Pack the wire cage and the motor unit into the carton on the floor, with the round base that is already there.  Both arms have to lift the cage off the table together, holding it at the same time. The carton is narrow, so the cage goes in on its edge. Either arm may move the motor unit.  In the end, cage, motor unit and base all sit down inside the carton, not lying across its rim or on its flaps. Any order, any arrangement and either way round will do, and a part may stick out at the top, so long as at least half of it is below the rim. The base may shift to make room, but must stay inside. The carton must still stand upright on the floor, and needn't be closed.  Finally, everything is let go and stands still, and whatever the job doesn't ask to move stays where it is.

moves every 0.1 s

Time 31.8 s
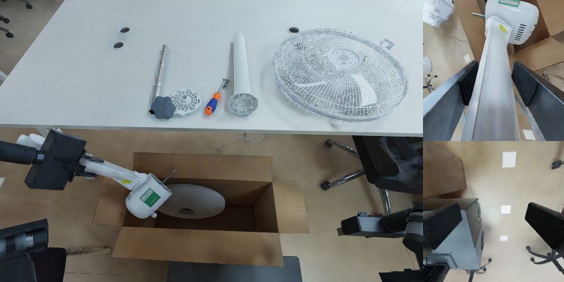C560 R624703273499600498600500495086e652675237 L404660317542588521459539418044e366637253

L509512501502506504490
L509511501502506503490
L509511500502506503490
L509512500502506503490
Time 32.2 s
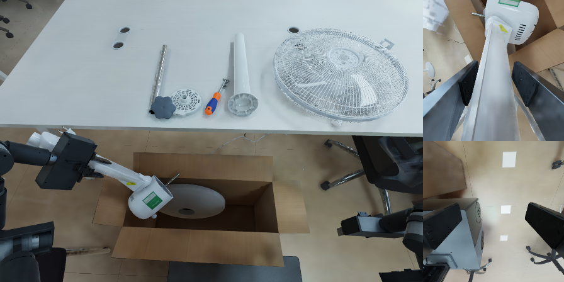C560 R624703273499600498600500495086e652675237 L407665318539590521450540423044e367640253

L508512499502506503490
L508512499502506503490
L509512499502507503490
L506508499501505502490
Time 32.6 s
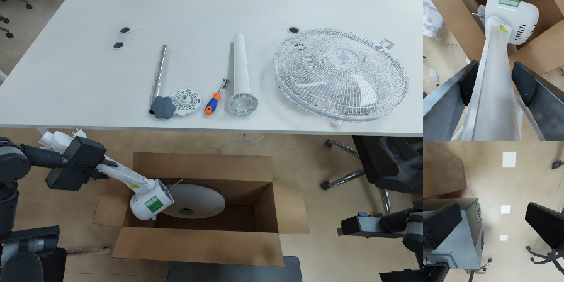C560 R624703273499600498600500495086e652675237 L411669318536591521442540429044e368643253

L505508498500504502490
L507511498501505502490
L508512498501506502490
L508512498501506503490
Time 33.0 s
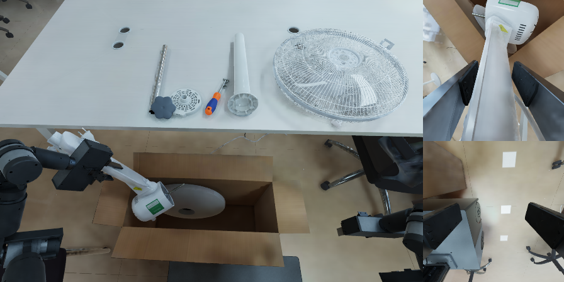C560 R624703273499600498600500495086e652675237 L413673318534592521435539435044e369645253

L508512498502506503490
L508512498501505503490
L507512498501505502490
L507513497501505502490
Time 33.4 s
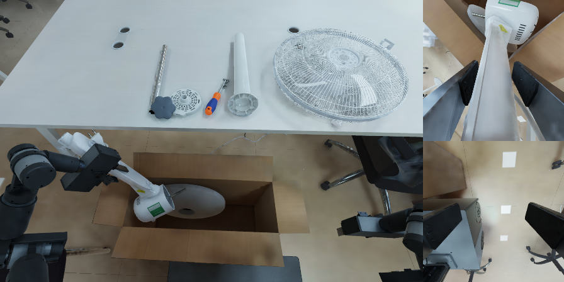C560 R624703273499600498600500495086e652675237 L416678318532592521429538441044e370647253

L507513497501505503490
L508513497501506503490
L508513497501505502490
L507513497500505502490
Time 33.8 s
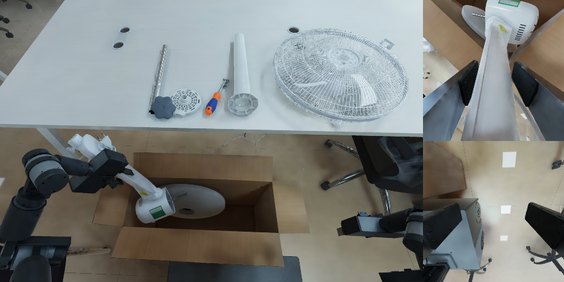C560 R624703273499600498600500495086e652675237 L419684317530593521423536447044e371650252

L506511497500505502490
L506511497501505502490
L506513497501505502490
L506514496501505502490
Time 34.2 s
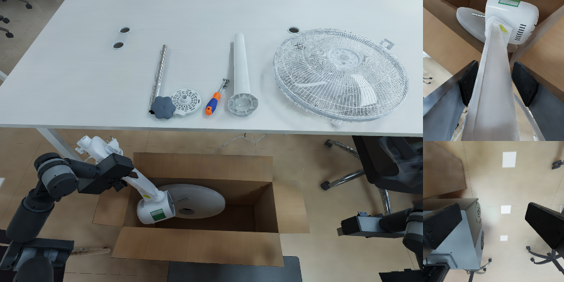C560 R624703273499600498600500495086e652675237 L422689317528594521419535453044e372653252

L507513497501505502490
L507513497500505503490
L507513496501505503490
L506513496501505502490
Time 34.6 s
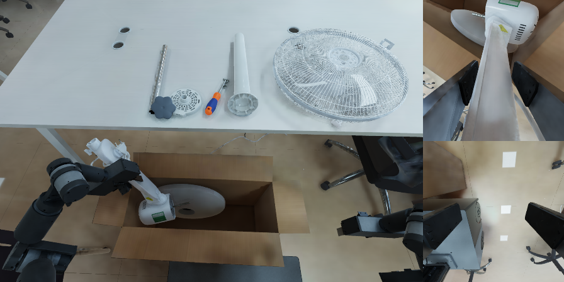C560 R624703273499600498600500495086e652675237 L425694316526594521414533460044e373655251

L506513497500505502490
L507513496501506502490
L506512496501506502490
L506513496501505502490
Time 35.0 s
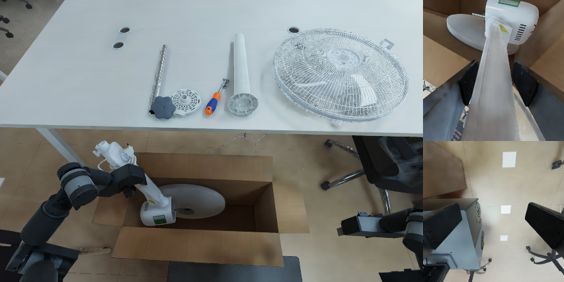C560 R624703273499600498600500495086e652675237 L427699315525594521411531467044e374658251

L506513496501505502490
L506513496500506502490
L505512496500505502490
L505512496501505502490
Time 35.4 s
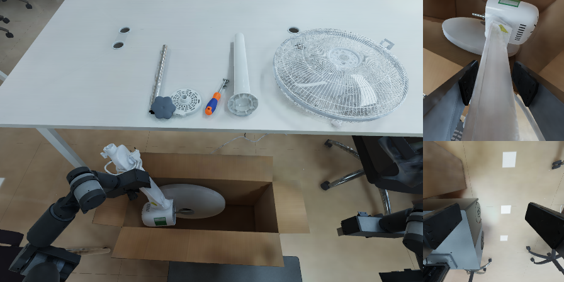C560 R624703273499600498600500495086e652675237 L430704314524595521408529475044e374660250

L506513496501506502490
L506513495501506502490
L506513495501506502490
L505513496501505502490
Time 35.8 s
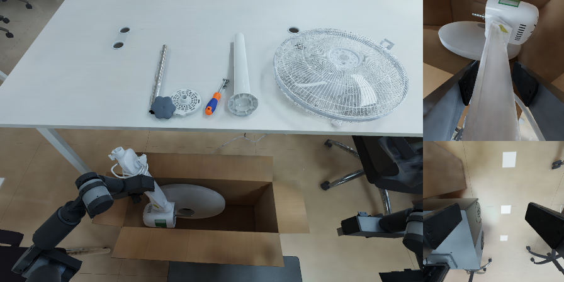C560 R624703273499600498600500495086e652675237 L432709312523595521405527483044e375662249

L506513496501506502490
L504510496500504502490
L503509496501504502490
L505511495501506502490
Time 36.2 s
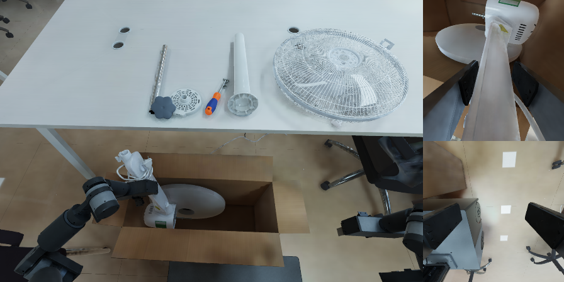C560 R624703273499600498600500495086e652675237 L434714311522595522404524490044e376664248

L505513495501506502490
L505513495501506502490
L505513495501506503490
L505512495501506503490
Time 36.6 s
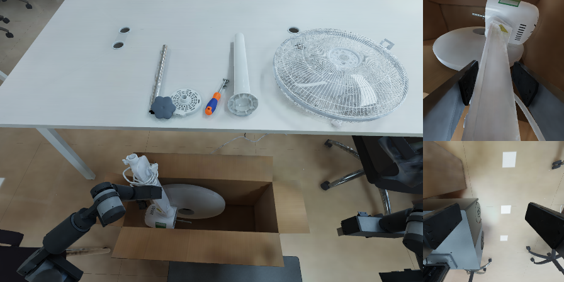C560 R624703273499600498600500495086e652675237 L437719310520595522402521499044e376666246

L504512494502506502490
L504512494502506502490
L504511494501506502490
L503510495501506503490e497498499
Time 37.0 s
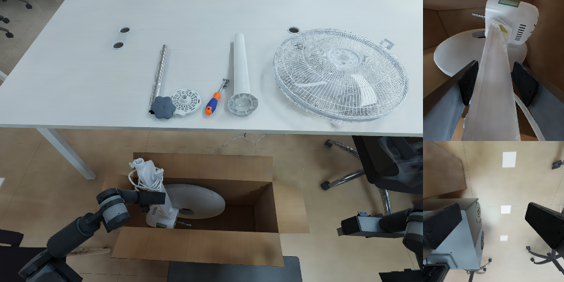C560 R624703273499600498600500495086e652675237 L439723308520595523402519508044e377668245

L502510495501505502490e497498499
L501508496501504502490
L501508496501504502490
L501505496500503501490
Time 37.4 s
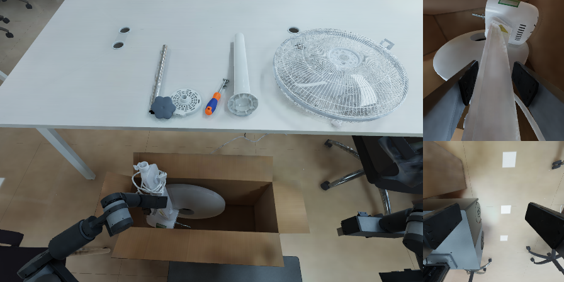C560 R624703273499600498600500495086e652675237 L440726307520595524402517514044e376668244

L501505496500503501490
L501506496500503502490
L501506496500503502490
L500505496501503502490e496496500
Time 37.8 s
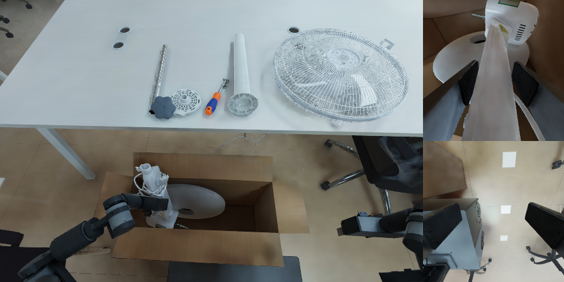C560 R624703273499600498600500495086e652675237 L441728306519595525403515517044e376668244

L501504496501503501490e495495501
L499504497500503501490
L499504498500503502490
L500504497
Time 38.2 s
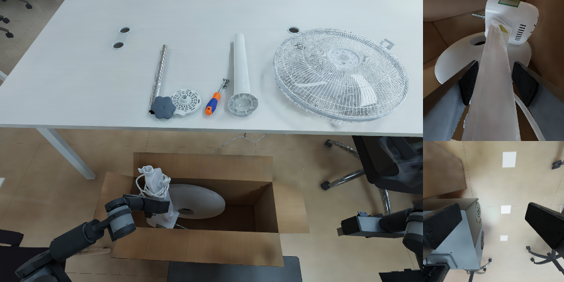C560 R624703273499600498600500495086e652675237 L441730305518595525403513521044e375667244

L500503497500502501490
L500503497
L500503497500502501490
L499503498
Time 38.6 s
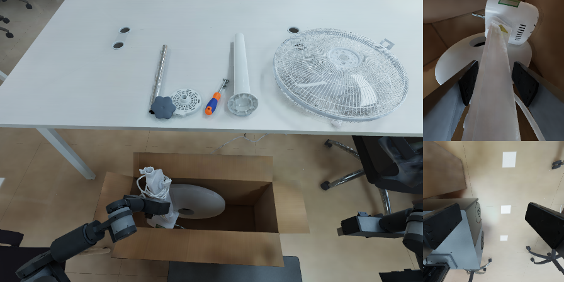C560 R624703273499600498600500495086e652675237 L442731304518595525403512522044e375668243

L499503498500502501490
L500503497
L500503497500502501490
L499503498
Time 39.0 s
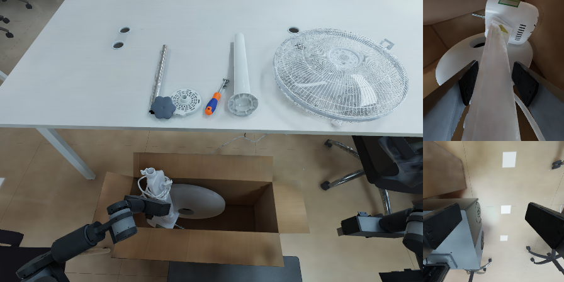C560 R624703273499600498600500495086e652675237 L442732304518595526404512524044e375668243

L499503497500502501490
L499503497
L500503498500502501490
L500503498
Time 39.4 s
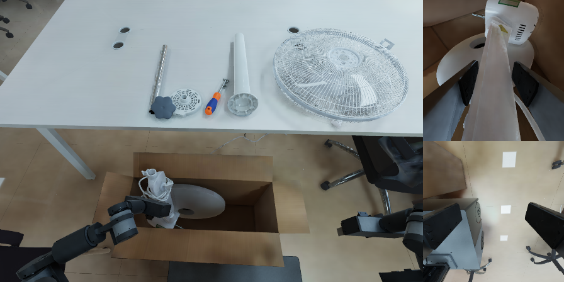C560 R624703273499600498600500495086e652675237 L442732304518595526404511526044e375668243

L499502498
L498501498
L498501498
L499501498
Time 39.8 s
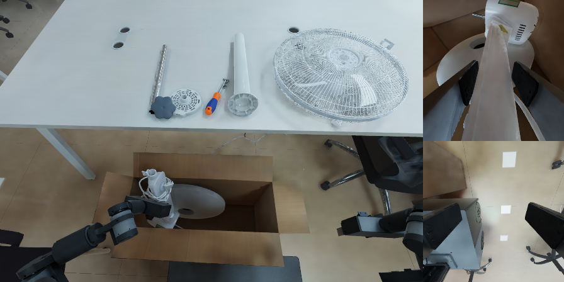C560 R624703273499600498600500495086e652675237 L442733304518595526404511527044e375669242

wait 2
L499504499
L499508498
L500509498501500500490
L500509498
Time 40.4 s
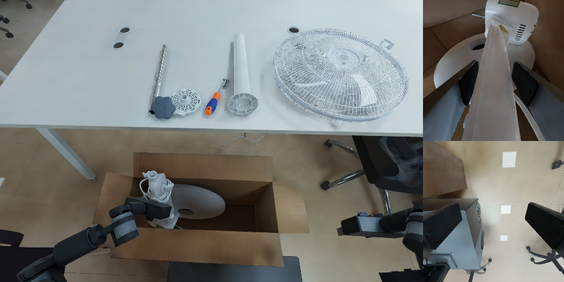C560 R624703273499600498600500495086e652675237 L442735303518595527404510527044e375670241

L500509498
L499509498
L499509498501500500490
L500509498
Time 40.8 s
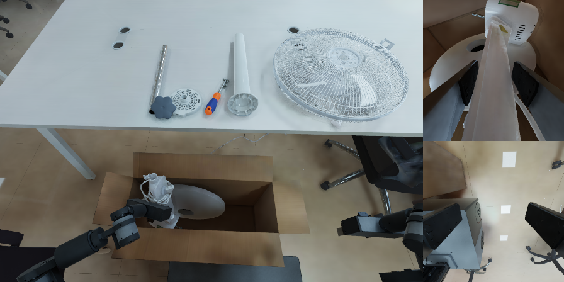C560 R624703273499600498600500495086e652675237 L442739303518594528404510527044e375671239

L500509498
L500509498
L500509498501500500490
L499510498
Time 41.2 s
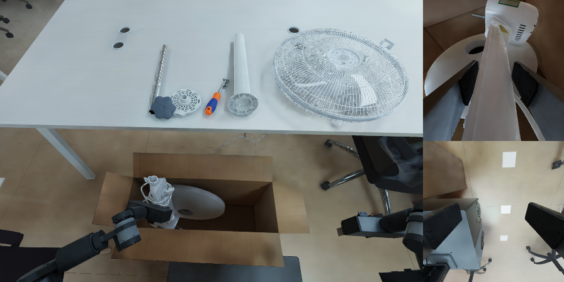C560 R624703273499600498600500495086e652675237 L442743302518594529404510527044e375672237

L499509498
L499509499501500501490
L500506499
L500503499
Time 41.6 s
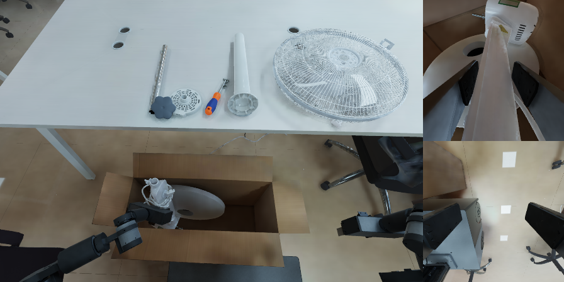C560 R624703273499600498600500495086e652675237 L442746301518594530404510527044e376673236

L500502500
L500502500
L500502500
L500502500
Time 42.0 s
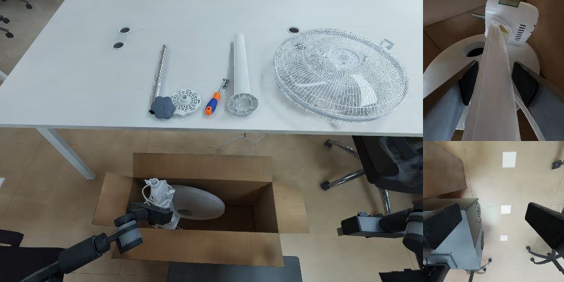C560 R624703273499600498600500495086e652675237 L442747301518594530404510527044e376674235

L500502500
L500502500
L499502500
L500502500
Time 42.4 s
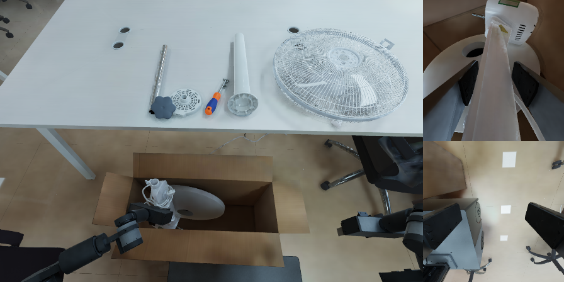C560 R624703273499600498600500495086e652675237 L442747301518594530404510527044e376674235

L500502500
L500502500
L500502500
L500502500
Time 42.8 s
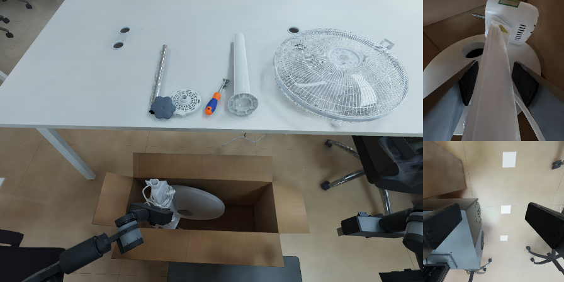C560 R624703273499600498600500495086e652675237 L442748301518594530404510527044e376674235

L499502500
L499502500
L500502500e503505497
L500502500e503505497
L500502500
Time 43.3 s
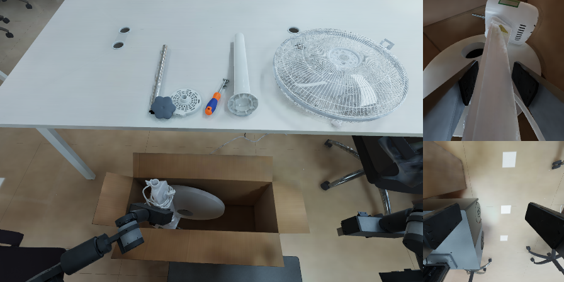C560 R624703273499600498600500495086e652675237 L442749301518594530404510527044e377675234

L500502500
L500503500
L500503500
L500503500
